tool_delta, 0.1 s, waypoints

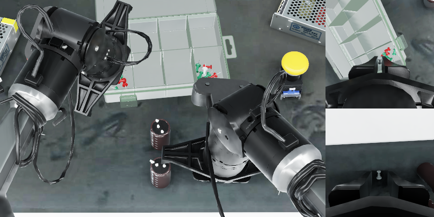R 77 833 353, -7 99 11, -100 -7 3, 25. L -68 795 509, 16 90 41, -36 44 -82, 7. Camera 853, 0 88 48, 100 0 0

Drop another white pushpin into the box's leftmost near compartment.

R501499512502502500475 L498491493501501492511
